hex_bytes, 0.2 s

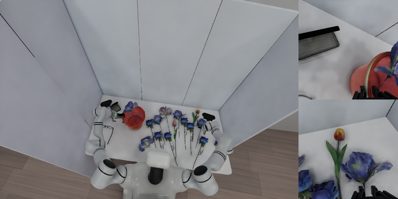R 485 1312 517, 14 94 32, 92 0 -38, 22. L -207 1204 577, 33 89 33, 92 -38 11, 21. Camera 1361, 1 85 53, 100 -1 0

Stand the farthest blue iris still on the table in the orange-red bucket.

7F78008CE7F87F3802A72800800800800800800FFF
